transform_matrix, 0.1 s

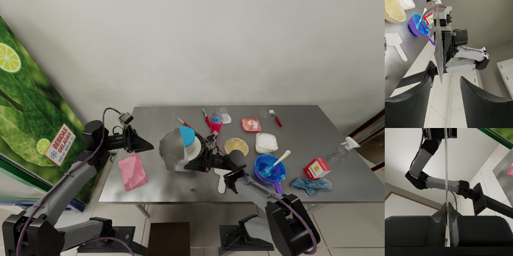R 202 -50 289, 10 99 14, 44 8 -89, 2. L 259 100 353, 21 -98 -2, -47 -12 87, 45. Camera -115 -69 869, 67 0 -74, -1 -100 0
right matrix: 0.892 0.441 0.099 0.202 -0.150 0.082 0.985 -0.050 0.426 -0.894 0.139 0.289; gripper: 0.002
left matrix: 0.855 -0.475 0.211 0.259 0.173 -0.123 -0.977 0.100 0.490 0.872 -0.023 0.353; gripper: 0.045

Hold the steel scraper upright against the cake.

right matrix: 0.887 0.454 0.081 0.198 -0.139 0.095 0.986 -0.046 0.440 -0.886 0.147 0.296; gripper: 0.000
left matrix: 0.873 -0.452 0.185 0.256 0.154 -0.105 -0.983 0.098 0.464 0.886 -0.022 0.347
